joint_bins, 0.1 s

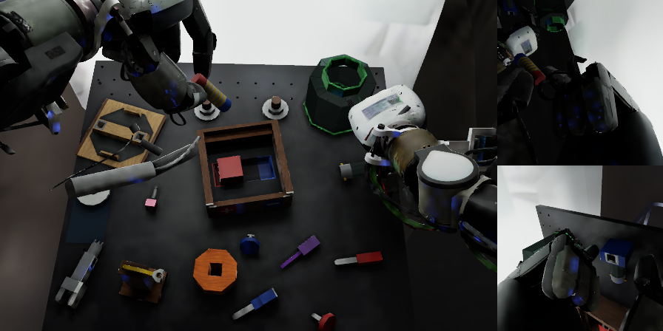R joints -27 -69 70 -80 -28 13, 514 -216 27, -4 33 -94, -99 -10 1, 53, tips 39 109 68, 42 31 75, 23 74 2, 36 73 -13, 47 71 -29. L joints -16 -63 63 25 41 13, 479 28 279, -16 -75 -64, 99 -13 -10, 13, tips 35 -89 74, 32 -48 77, 25 -73 17, 41 -70 5, 56 -67 -8. Camera 165 -14 701, 46 -1 -89, -2 -100 0

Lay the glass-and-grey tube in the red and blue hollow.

128 128 128 128 129 128 101 128 127 128 128 129 128 128 128 128 128 128 128 128 128 128 128 128 128 128 128 128 0 128 128 128 128 128 128 128 128 128 128 128 128 128 128 128
